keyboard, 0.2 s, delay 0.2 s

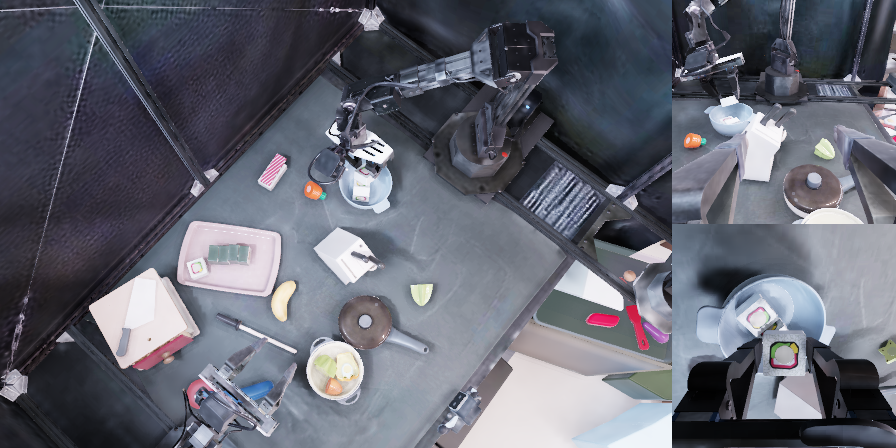R 55 1206 475, 14 94 -31, 74 -31 -59, 35. L -111 1020 67, 64 1 77, 77 -9 -64, 59. Camera 1301, -1 96 28, 100 1 0

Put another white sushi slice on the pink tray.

R> a1 s2 x18
